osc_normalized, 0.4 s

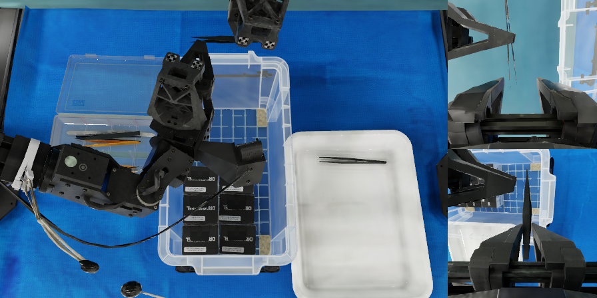R 153 -16 263, -19 20 -96, 98 0 -20, 10. L 120 36 248, 93 -29 -23, -23 5 -97, 41. Camera -163 -2 766, 30 2 -95, 2 -100 -1

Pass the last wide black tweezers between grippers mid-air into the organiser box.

[0.000, 0.000, 0.000, 0.000, 0.000, 0.000, 1.00, 0.088, -0.019, 0.009, 0.002, 0.000, -0.007, -0.19]
